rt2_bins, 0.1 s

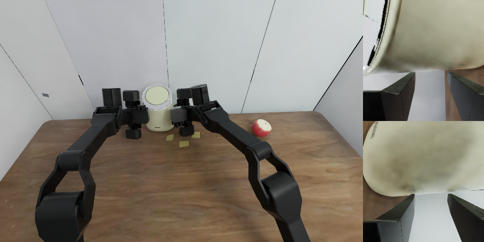R 631 28 80, 70 54 -47, 54 2 84, 37. L 634 174 81, 77 -36 -52, -55 4 -84, 38. Camera 58 43 574, 72 -5 -69, -7 -100 -1

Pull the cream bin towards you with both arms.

0 128 130 128 128 128 128 142 128 126 128 128 128 128 141
